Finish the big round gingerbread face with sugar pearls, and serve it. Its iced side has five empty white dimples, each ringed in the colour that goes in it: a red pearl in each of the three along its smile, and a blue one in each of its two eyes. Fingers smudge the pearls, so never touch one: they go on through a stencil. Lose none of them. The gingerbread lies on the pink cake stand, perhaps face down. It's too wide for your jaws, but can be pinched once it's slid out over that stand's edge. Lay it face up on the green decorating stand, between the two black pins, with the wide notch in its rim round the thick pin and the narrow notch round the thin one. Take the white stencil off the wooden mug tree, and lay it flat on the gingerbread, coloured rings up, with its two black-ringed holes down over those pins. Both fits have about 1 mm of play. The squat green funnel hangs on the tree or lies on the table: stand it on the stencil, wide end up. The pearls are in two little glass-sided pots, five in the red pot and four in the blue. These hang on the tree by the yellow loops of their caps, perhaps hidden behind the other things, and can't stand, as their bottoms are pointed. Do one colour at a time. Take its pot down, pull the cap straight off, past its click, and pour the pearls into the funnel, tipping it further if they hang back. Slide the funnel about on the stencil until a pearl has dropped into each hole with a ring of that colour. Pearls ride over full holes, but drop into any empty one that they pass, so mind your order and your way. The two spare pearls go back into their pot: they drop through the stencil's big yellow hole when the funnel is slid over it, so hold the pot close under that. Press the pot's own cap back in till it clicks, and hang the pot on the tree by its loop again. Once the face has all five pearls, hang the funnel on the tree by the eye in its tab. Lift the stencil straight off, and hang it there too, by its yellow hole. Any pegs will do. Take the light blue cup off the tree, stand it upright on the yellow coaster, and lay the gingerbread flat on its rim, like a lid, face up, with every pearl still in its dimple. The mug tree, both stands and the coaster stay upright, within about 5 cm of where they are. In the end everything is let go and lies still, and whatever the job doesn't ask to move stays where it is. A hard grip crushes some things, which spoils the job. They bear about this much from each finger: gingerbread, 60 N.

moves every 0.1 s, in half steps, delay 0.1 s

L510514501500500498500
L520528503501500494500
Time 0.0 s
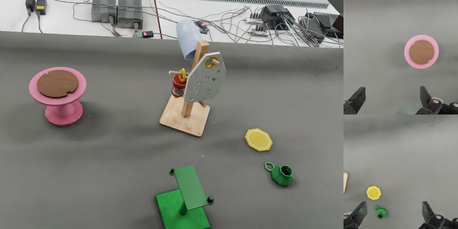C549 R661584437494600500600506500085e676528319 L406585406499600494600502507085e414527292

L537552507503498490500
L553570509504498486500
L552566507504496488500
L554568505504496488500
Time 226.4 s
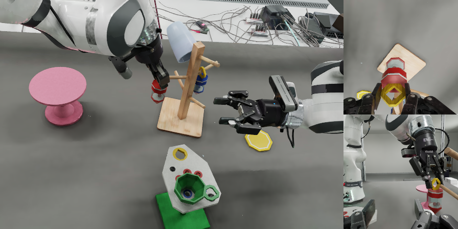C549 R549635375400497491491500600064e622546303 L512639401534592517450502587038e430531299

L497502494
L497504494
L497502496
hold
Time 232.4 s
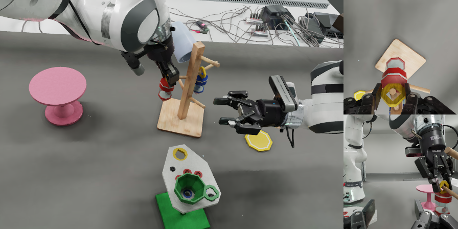C549 R549635375400497491491501600064e622546303 L518640405530594516451501587038e434534304

L504500499
L504500499
L504500499
hold
hold
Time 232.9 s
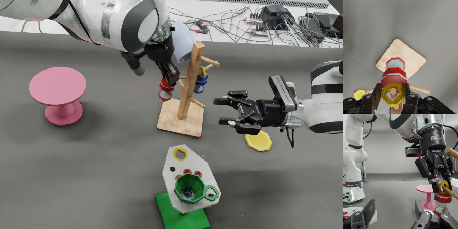C549 R549635374400497491491501600064e622546303 L518640405531594516450502586038e434534304

hold
hold
hold
hold
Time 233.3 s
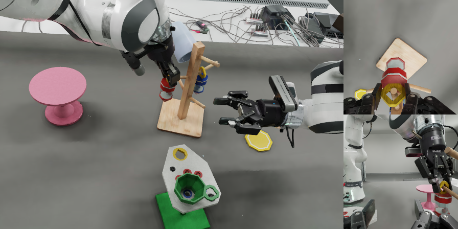C549 R549635374400497491491501600064e622546303 L518640405532594516450502586038e434535304

R505498511491500505500 L503502504
R509496521483498510500 L509504507
R521494543463496517500 L513506510
R528494564449494524500 L517510510502500502490
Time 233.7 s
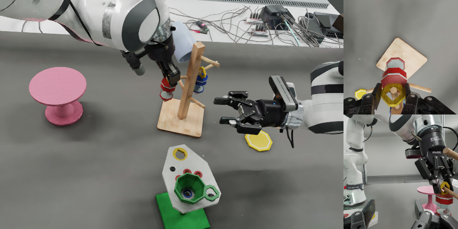C549 R549634374401495491490502600064e622546304 L519640405532593516451502587038e434535304

R534498581438490528500 L517510510
R535502587432488529500 L517510512
R533506589430488527500 L512512514
R527506586428488527500 L506514513
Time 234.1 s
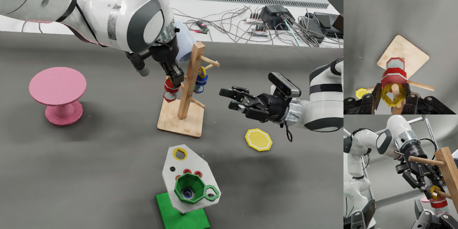C549 R555631385404475491483532593064e619552322 L522641406533593515451503587038e436536306

R522502581426490523500 L502512512503496504490
R516498577425492518500e523518572 L499508508503496504490
R513492570422496510500e540486546 L497506506503496504490
R513486568421500504500 L497504504503496504490
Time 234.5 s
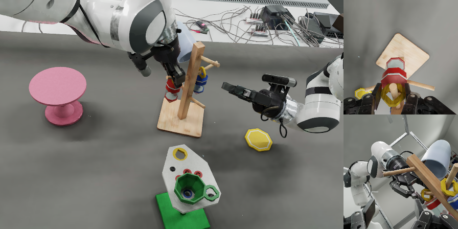C549 R560632397407463498473562574064e620558336 L523642407533593515452503588038e436537307

R508478562420506494500 L497504504503496504525
R503466553421508486500 L497504504503496504525
R501458538422510476500 L497504504502496502525
R503456525423512470500 L499504504502496500518
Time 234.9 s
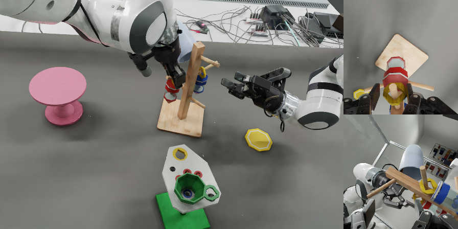C549 R560632408406469511477586546064e627553338 L523642407531594516451502587050e437537307

R503460504426508464500 L497502504502498500506e509500493
R505462491427506460500 Le509500493
R506466487429504458500e659410428 L494486497
R508468489431504459500 L493468491
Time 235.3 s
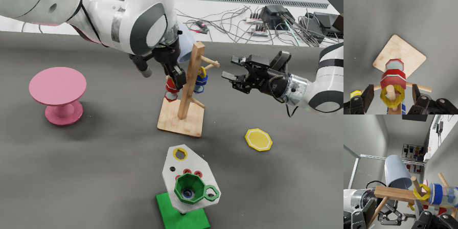C549 R558628414403495523498599512064e644537328 L522643408530594517450500587062e437537307

R505472493431504461500 L485450488
R498476500432504461500 L478434483
R490486503433506459500 L471418474
R483494506433506457500 L464406467
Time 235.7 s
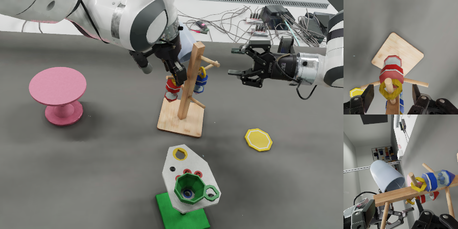C549 R560624415405524521519596477064e660530321 L522639409530594519450499587062e437536305

R479502509435506455500 L462408465
R476506513435508455500 L462416465494500497500
R475514519435510455500 L470444468494500497500
R475526525436512453500 L475468473494502497500
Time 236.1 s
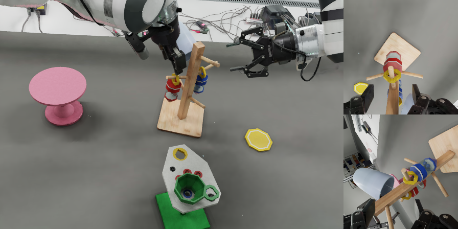C549 R558621415413549509538576447064e661530320 L519627408530593519449498586062e434533300

R472538529436512451500 L481486473494502499500
R471546535436510451500 L483494476494502499500
R473552539436510449500 L483494476494502499500
R476552543436510447500e374574572 L483494478
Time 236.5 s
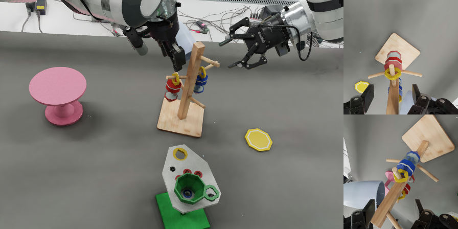C549 R555622416425566492548545425064e652533323 L518625407530594519449499586062e433532299

R474556541444510450500e385582578 L484492480
R469556534449508455500 L488492482
R465562520466506467500 L494492487
R463564507481504477500 L499496492
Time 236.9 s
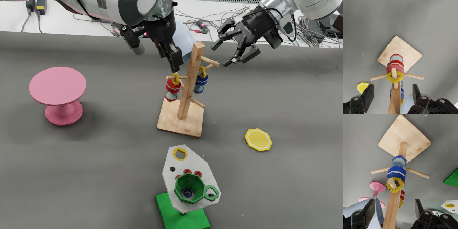C549 R552627420439575473551511415064e639541332 L516624405530594517449501586062e432531297

R472548500492502485500
R480526495495502491500 L504502503
R488508496497502496500 L503504504
R494500499 L503502504
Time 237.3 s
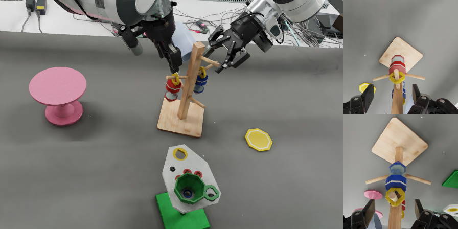C549 R548635421444577470551504414064e633547335 L516624404530594516450501587062e432531296

R494500499 L503502504
R494500499 L503502504
R496500499 L503502504
R496502499 L503502504
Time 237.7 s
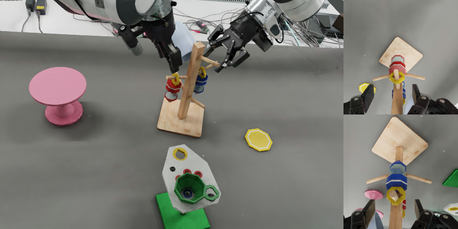C549 R548634421444577470550503414064e633547335 L516624404530594516450501587062e432531296

R498504498 L503502504
R498506500 L503502504
R500506500 L503502504
R500506500 L503502504
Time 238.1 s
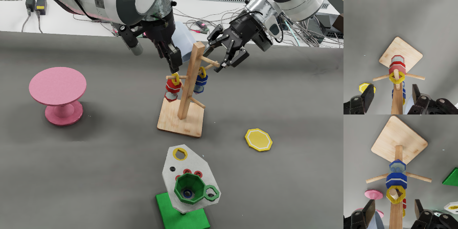C549 R547634421444577470550502413064e632547336 L516624404530594516450501587062e432531296

L503502504
L503502504
L503502504
L503502504
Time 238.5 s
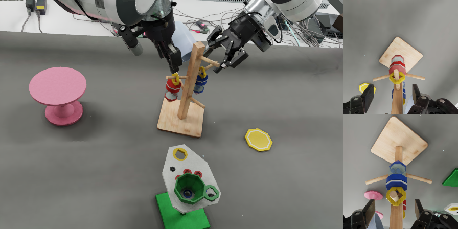C549 R547635421445577470550502414064e632547336 L516624404530594516450501587062e432531296

L503500504
L503498504
L503498504
L501498504
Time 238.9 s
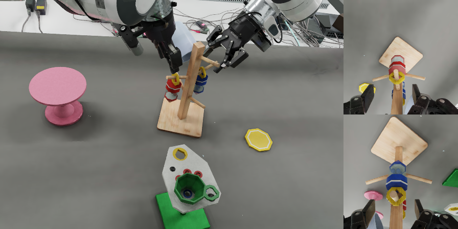C549 R547635421445578470550502414064e632547336 L516624404530594516450501587062e432531296

hold
hold
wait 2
R494508497496500503500
R488518496491498507500
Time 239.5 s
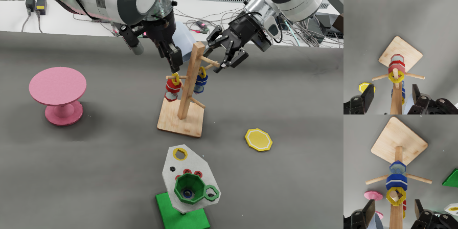C549 R547635421445578469550502414064e632547336 L516624404530594516450501587062e432531297

R483526494491498509500
R476532497493500509500
R470528500497502510500
R466522500499502510500
